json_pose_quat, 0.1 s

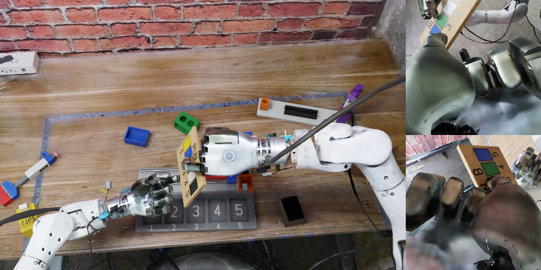R 411 18 359, 39 53 -76, 9 -84 -54, 5, tips 5 -153 239, 4 -164 240, 12 -136 156, 36 -137 149, 50 -146 133. L 414 66 272, -13 -55 83, 5 -84 -54, 31, tips -41 151 228, -41 193 227, -16 150 130, 6 152 125, 21 164 111. Camera 27 31 1134, 50 -4 -87, -8 -100 0
{"right": {"position": [0.411, 0.018, 0.359], "rotation": [0.284, -0.937, 0.014, -0.202], "gripper": 0.005, "thumb": [0.005, -0.153, 0.239], "index": [0.004, -0.164, 0.240], "middle": [0.012, -0.136, 0.156], "ring": [0.036, -0.137, 0.149], "little": [0.050, -0.146, 0.133]}, "left": {"position": [0.414, 0.066, 0.272], "rotation": [0.006, 0.071, 0.285, -0.956], "gripper": 0.031, "thumb": [-0.041, 0.151, 0.228], "index": [-0.041, 0.193, 0.227], "middle": [-0.016, 0.150, 0.130], "ring": [0.006, 0.152, 0.125], "little": [0.021, 0.164, 0.111]}}

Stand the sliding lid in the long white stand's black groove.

{"right": {"rotation": [0.285, -0.937, 0.015, -0.202], "gripper": 0.000}, "left": {"position": [0.409, 0.053, 0.288], "rotation": [-0.001, 0.074, 0.278, -0.958], "gripper": 0.032}}
